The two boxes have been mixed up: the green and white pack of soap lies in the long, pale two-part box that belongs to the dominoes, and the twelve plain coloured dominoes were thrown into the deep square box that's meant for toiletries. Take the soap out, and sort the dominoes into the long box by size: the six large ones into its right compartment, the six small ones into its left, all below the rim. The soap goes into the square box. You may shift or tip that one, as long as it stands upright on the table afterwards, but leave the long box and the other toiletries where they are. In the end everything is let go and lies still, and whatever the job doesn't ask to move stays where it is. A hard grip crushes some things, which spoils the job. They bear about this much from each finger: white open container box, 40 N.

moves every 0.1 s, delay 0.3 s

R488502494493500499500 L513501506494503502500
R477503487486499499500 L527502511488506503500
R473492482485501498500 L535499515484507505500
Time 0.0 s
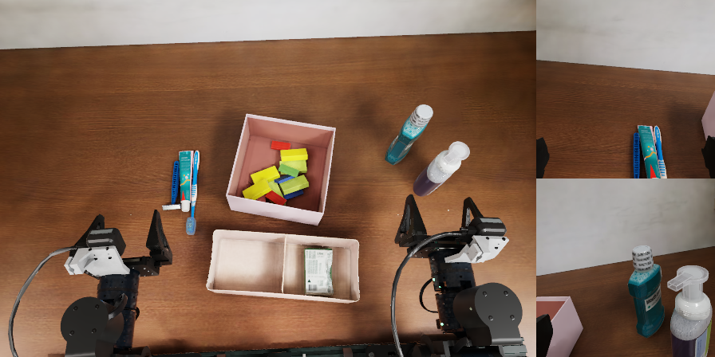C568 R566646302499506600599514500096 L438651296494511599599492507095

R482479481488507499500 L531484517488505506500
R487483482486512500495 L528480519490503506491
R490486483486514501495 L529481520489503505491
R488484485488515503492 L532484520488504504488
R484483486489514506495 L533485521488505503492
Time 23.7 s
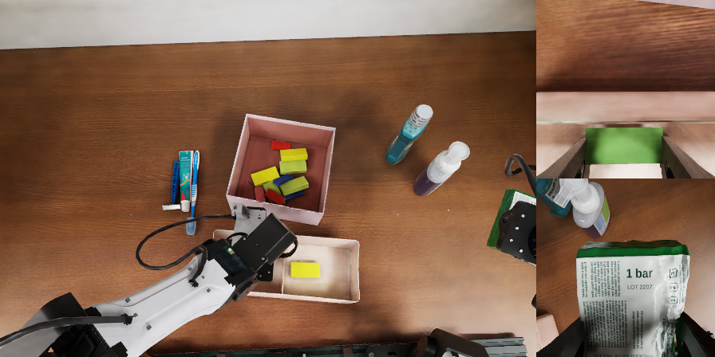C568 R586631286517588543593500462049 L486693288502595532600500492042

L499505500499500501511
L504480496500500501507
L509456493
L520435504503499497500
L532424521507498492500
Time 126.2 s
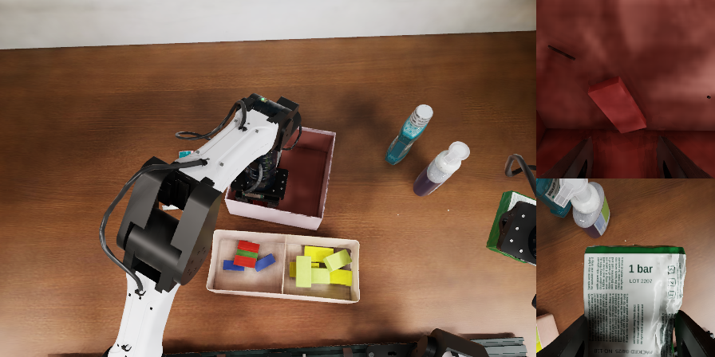C568 R586631286517588543593500462048 L491691312494596473599501484040

L499507499499500501468
L499504499500500501468
L498504500500500501486
L498504499500500502489
L504487504503500501489
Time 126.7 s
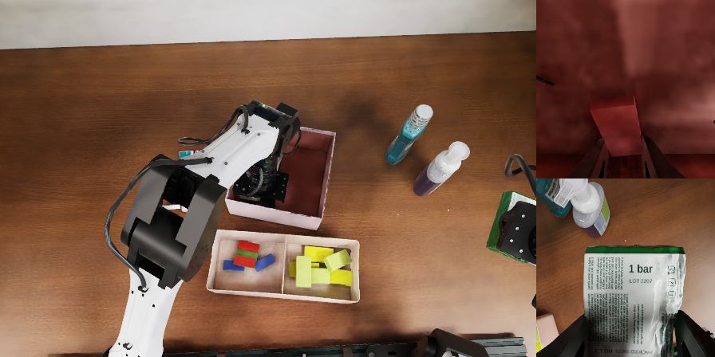C568 R586631286517588543593500462048 L492696311496596471599500484020

L510470508506499501489
L515461512514498500490
L518455516522497498490
L517447514527497497490
L513440510528497497490
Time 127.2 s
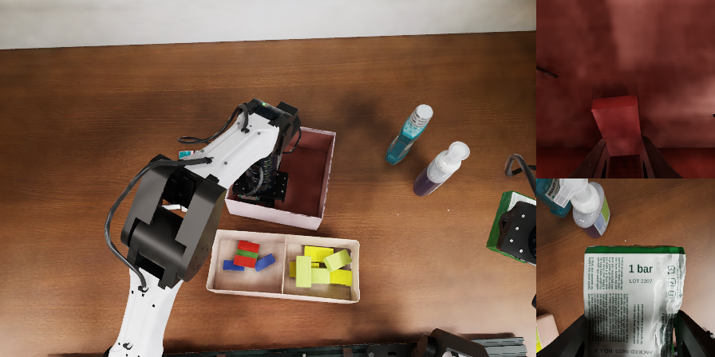C568 R586631286517588543593500462048 L491695311495595471599500485019

L503442506528496498490
L495446501527495499490
L485450494527495499490
L480452492527495499490
L484463494520496500490
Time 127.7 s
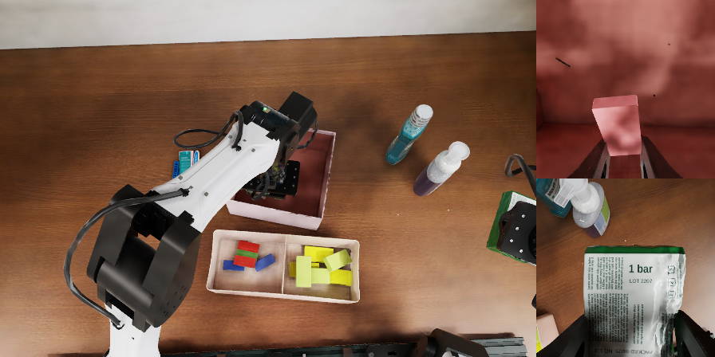C568 R586631286517588543593500462048 L497679315501600501599500487019

L492474499512497501490
L498486501507498501490
L500489500505499501490
L501489500504500501490
L501488500505500500490
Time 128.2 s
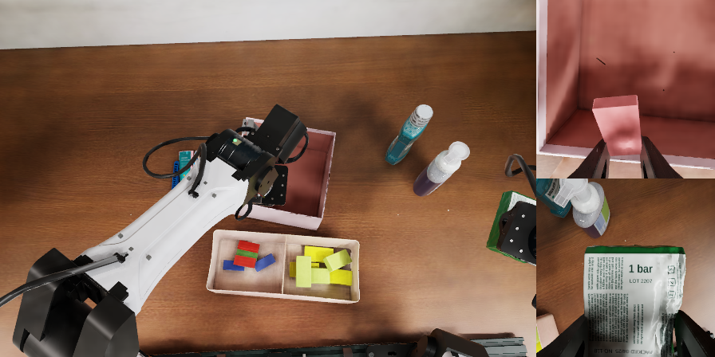C568 R586631286517588543593500462048 L492668313502597524600500491019

L501488501504500499490
L500490501503499499490
L500494501
L501498500
hold
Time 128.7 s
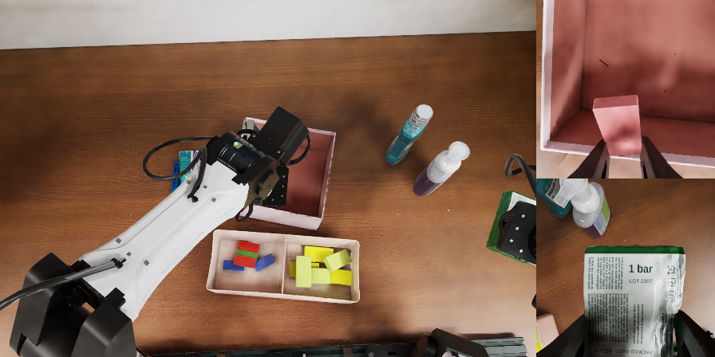C568 R586631286517588543593500462048 L491666313501596527600502492019

hold
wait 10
L499498486
L498498472498500500490
L497501460497500501490
L495508456495499502490
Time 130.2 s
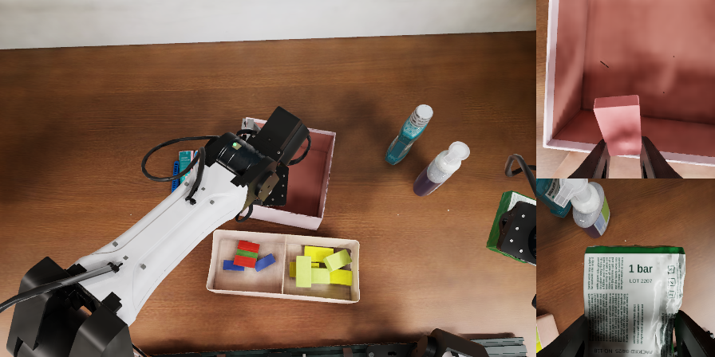C568 R586631286517588543593500462048 L492665313501596528600501492019

L493516456494498502490
L492519457494498502490
L492524458494498502490
L493528460494498502490
L494535467495497502490
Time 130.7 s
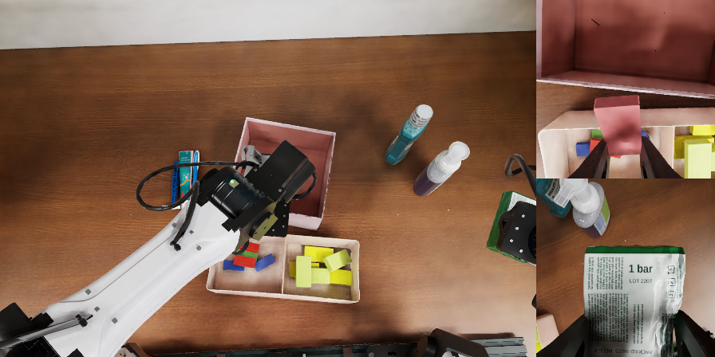C568 R586631286517588543593500462048 L492663300503596527600500490019

L495539472495497501490
L494544480496497502490
L494547485496498502490
R487504505499495500490 L494547490496499502490
R475508510499490500490 L492550491495499504490
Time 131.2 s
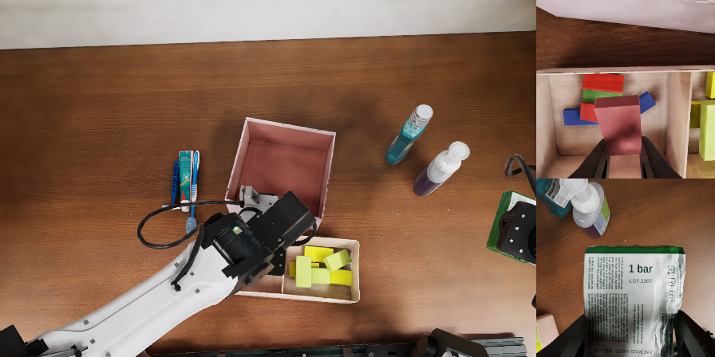C568 R586631286517588543593500462048 L491674285502597523600500491019

R467511513499488500490 L491540491495500505490
R467514513498489499490 L490528490495500505490
R468515513498490499490 L493517492496500504490
R468515513498490499490 L494515493496500504490
R468515513497490499490 L493515493496500504490
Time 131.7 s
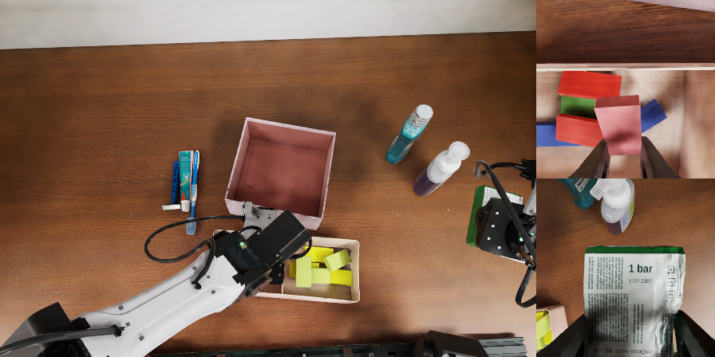C568 R578632289512588545597501474048 L491686284503597523600498492019

R468516513497490499490 L493515493496500503490
R468516514498490499490 L494513494497500503519
R468517513497489498490 L497508496498500502519
R472514511498490498490 L495490500499499501512
R476513509498491498490 L492474502500498500500
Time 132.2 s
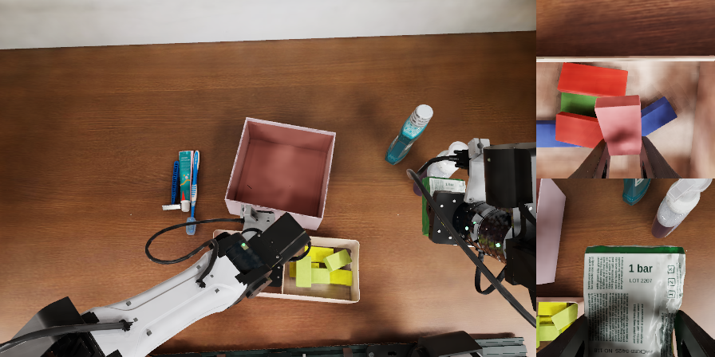C568 R561637295501589545600500496048 L490689282501598521600501492021

R478513508498492498490 L492459505502498499500
R486510505498495499490 L502460513505498495500
R486511505498495499490 L492466512507495495500
R483510506499494499490 L476473505507492498500
R478512507498491499490 L465473501508489499500
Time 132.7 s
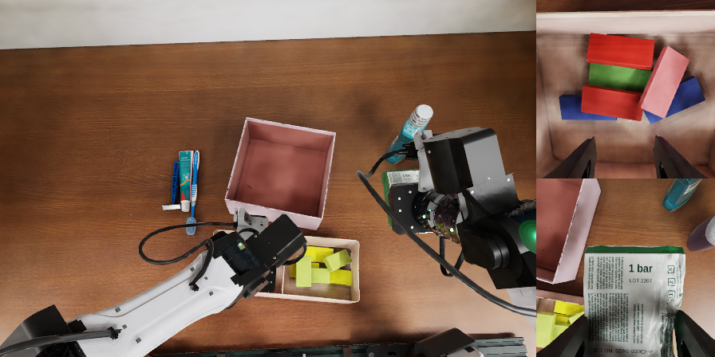C568 R549641300495590543599500511048 L486685280497598518600505493036

R483511504498493498490 L467480499507490500500
R482511504498492499490 L465482500506489502500
R479510506499491499490 L462479500506488503500
R477511507498490499490 L458475500507487502500
R481510504498491499490 L467479501507489502500
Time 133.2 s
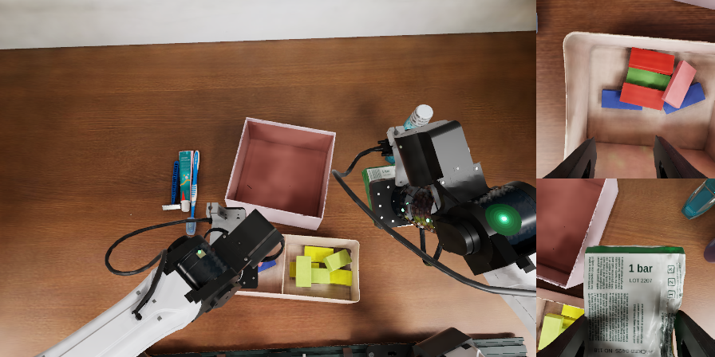C568 R543643303492590542598500519048 L478675280498597525600501502036

R480507505499491500490 L467480501507489502527
R477505507500490500490 L463479500506489503527
R474507508499489500490 L459474500508487503513
R478504506500490500490 L468477501507490502500
R477500508501490501490 L469475503507491502524
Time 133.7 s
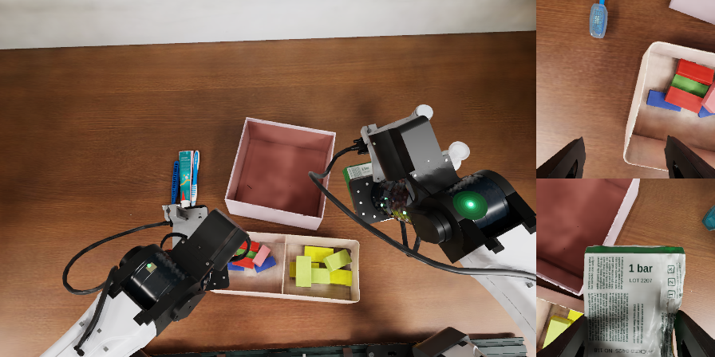C568 R536647306490591540596499528048 L465667279493595530599502517056

R475498509501489502490 L466472503508490502524
R472500511501488502490 L463466503510490502511
R476498508501490501490 L471470504509493502500
R476498508501490501490 L471470503508493503510
R475497509502490502490 L469471502507493503510
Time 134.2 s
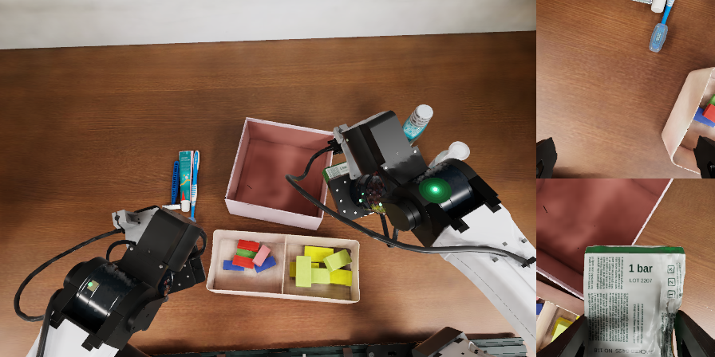C568 R529651308487592536593499538048 L451660278486593533594502533085

R475498510502490502490 L469470502507493503505
R477498508501491502490 L473472501507495503500
R481496506501492502490 L481478500505498503500
R480496507501492502490 L489483500504500502500
R479496507501492502490 L495487500503501501500
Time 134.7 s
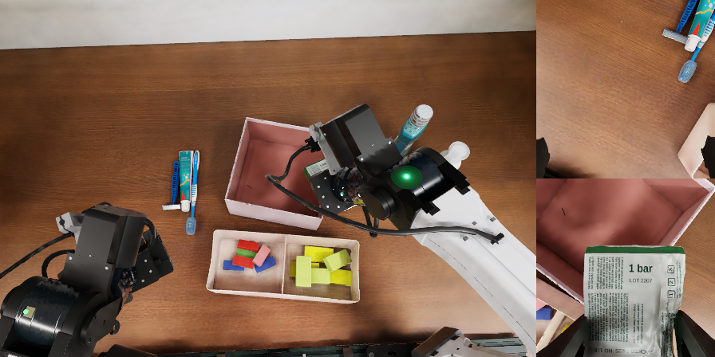C568 R522654311483593534588499547048 L439651278479590538589501546095

R479496507502492502490 L497489500
R481497506502493502490 L498489500
R483496505502493502490 L498489501
R483496505501493502490 L498489501
R483496505501493502490 L499492501
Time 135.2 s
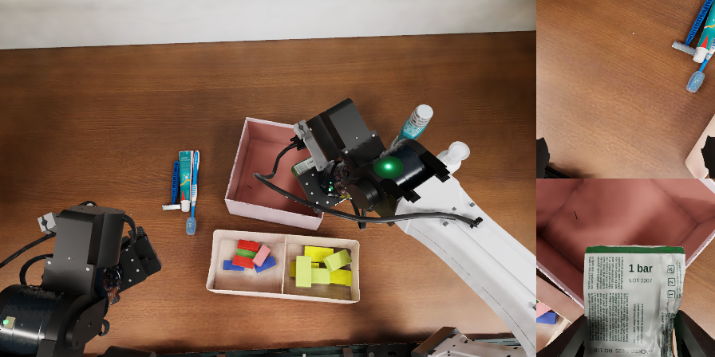C568 R518655313481593532585499552048 L436649278477589539588502548095

R483495505501494502490 L499496500
R486494504502495502490
R488494503502496502490
R490494503502497502490
R491494503501497502490
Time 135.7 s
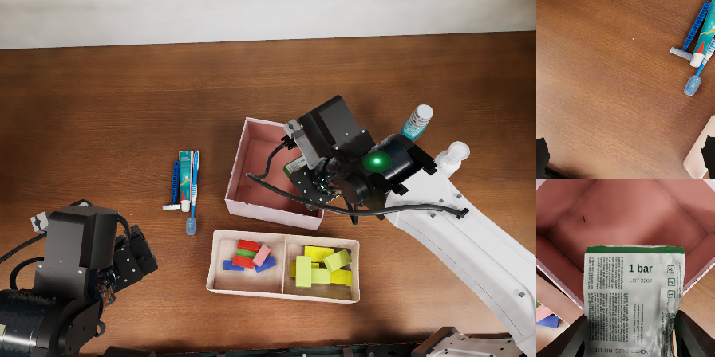C568 R514656314479593531582500557048 L435646278477588541588501548095

R491494503501497502490
R491494503502497502490
R493496501
R495497500
R498498500
hold
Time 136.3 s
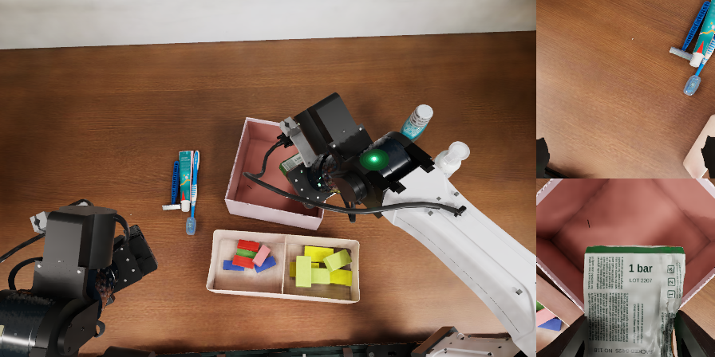C568 R513655315478592531581500558048 L435646278477588541588501547095

hold
hold
R495511508496500497490
R491521515493501495490
R489532517489501493490
R492537514488501491490
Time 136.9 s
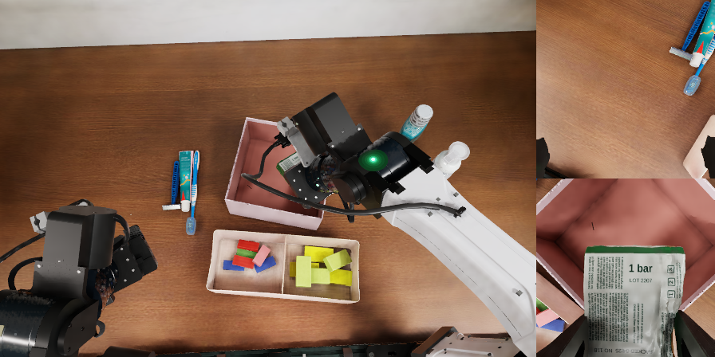C568 R511654315477592531580500559048 L435646278477588541588501547095

R493536514489501492490
R494534514489501492490
R496535512491502494490
R496537512494502496490
R498538510497502497490
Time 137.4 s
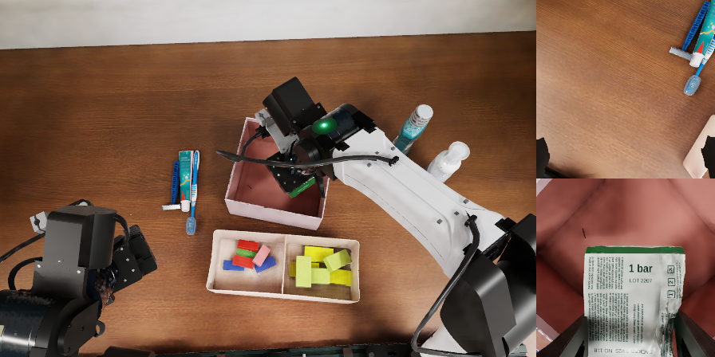C568 R505667323485597519580500560048 L435646278477588541588501547095

R498538511
R501539506
R505542501497502498490
R510534495496502497490
R513526490494502496490
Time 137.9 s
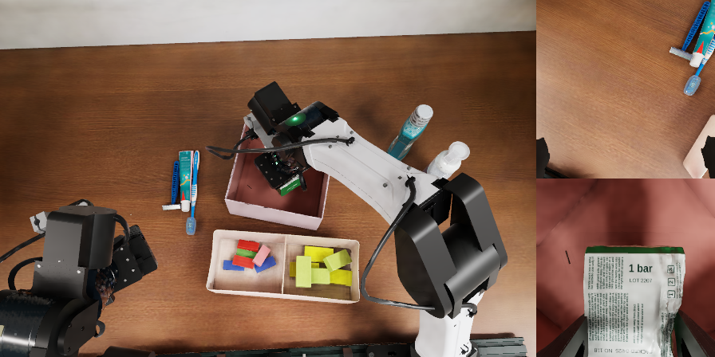C568 R501682329488598515580501560048 L435646278477588541588501547095

R513516490495502496490
R512513492496502497490
R512513492496502497490
R512513492496502497490
R509511494497501498527
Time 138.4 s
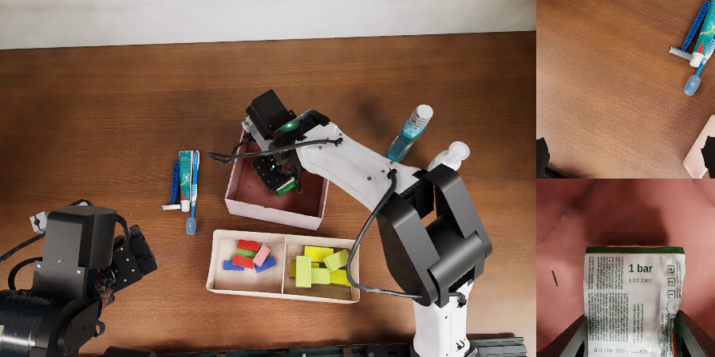C568 R500688330488598515580501560048 L435646278477588541588501547095

R506507496498501498527
R503480501499501499516
R501454503
R511439500504507501500
R518432499511514504500
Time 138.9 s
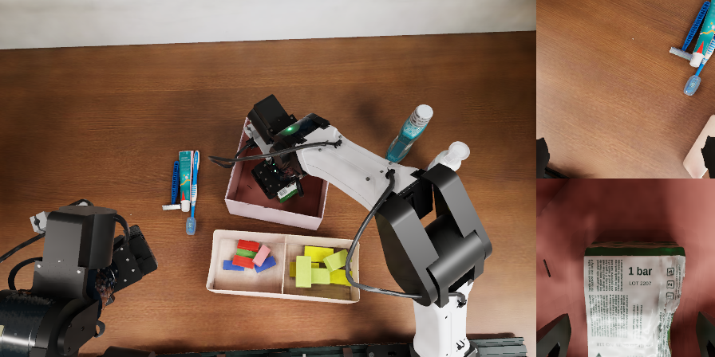C568 R502691327490599512580501560073 L435646278477588541588501547095

R535434488512520504500
R547442480512524502500
R553451478510526500500
R554456477509527499500
R554456478510527500505
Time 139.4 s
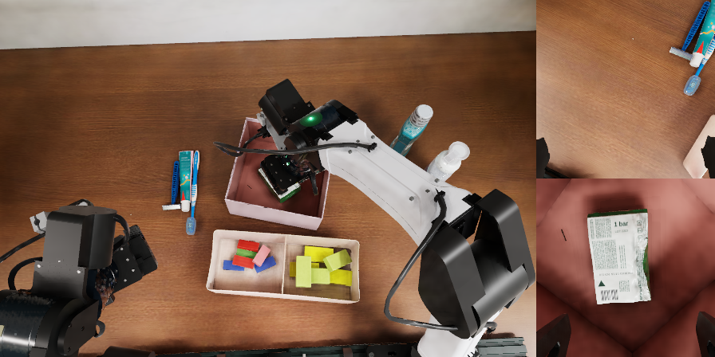C568 R507674324490598514585501553074 L435646278477588541588501547095

R554456477511527500505
R555456477511527500508
R555457477511527499506
R555458477511527499508
R555459476511527499506
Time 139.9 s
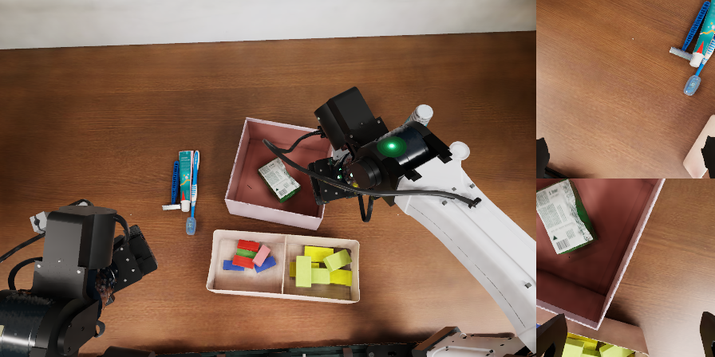C568 R529655313497596527598497521079 L435646278477588541588501547095

R555459476511527499509
R555459476511526499506
R554456477511526500500
R553451478513526500500
R535461487512518500500
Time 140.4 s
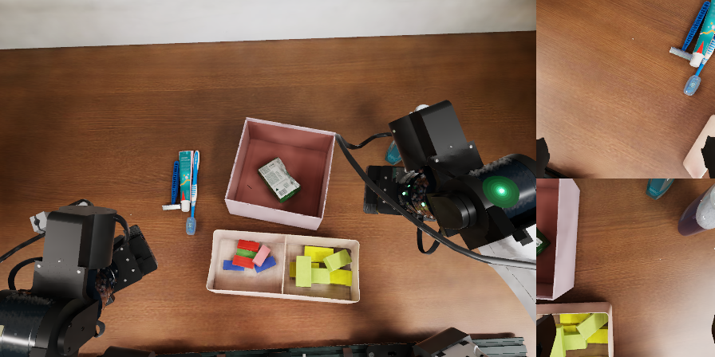C568 R551640302508593536599497488093 L435646278477588541588501547095

R519475494509510499500
R509486498505505498500
R507489499504503498500
R506489499504503498500
R506489499504503498500
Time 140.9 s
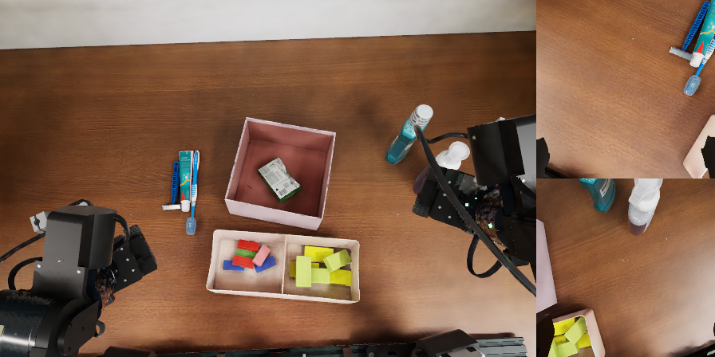C568 R565630296515590541594500465094 L435646278477588541588501547095

R505490498503502499500
R503492499
R502495499
R501498499
hold
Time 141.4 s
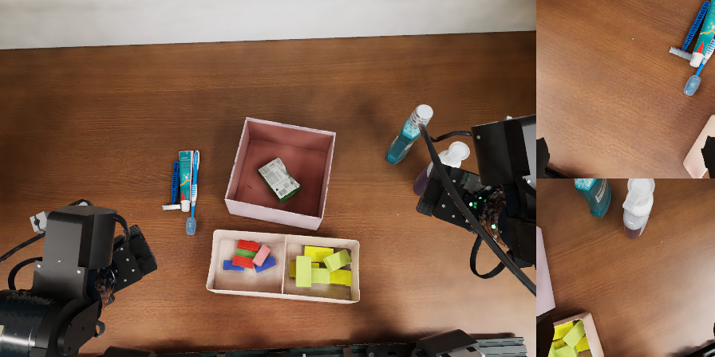C568 R566628296518589542593499463094 L435646278477588541588501547095

hold
hold
hold
hold
hold
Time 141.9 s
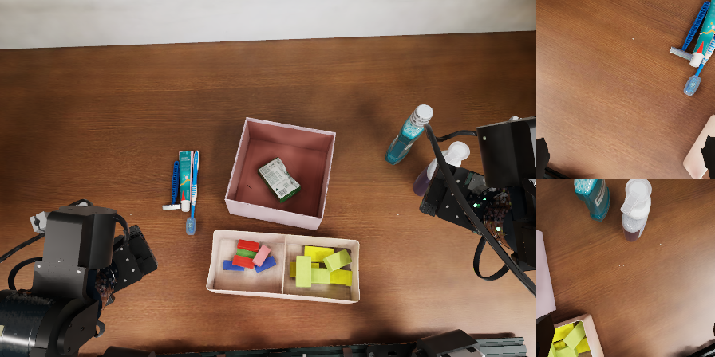C568 R567627295518588543593499463094 L435646278477588541588501547095

hold
hold
hold
hold
hold
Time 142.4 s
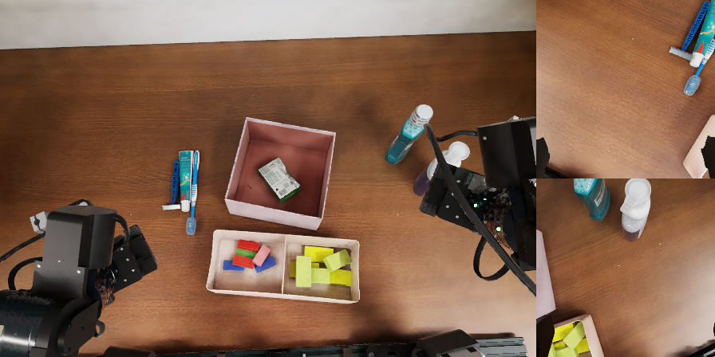C568 R567627295518588543593499463094 L435646278477588541588501547095

hold
hold
hold
hold
hold
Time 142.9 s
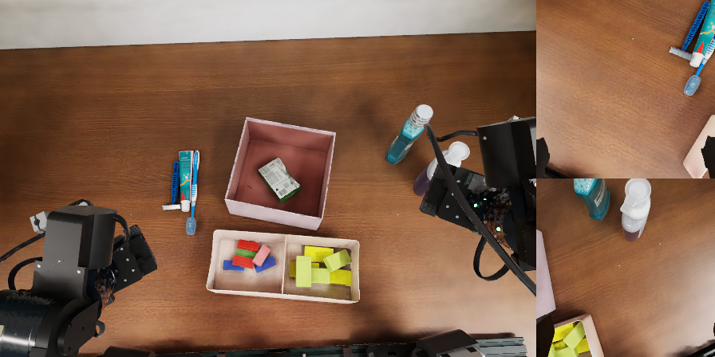C568 R567627295518588543593499462094 L435646278477588541588501547095

done
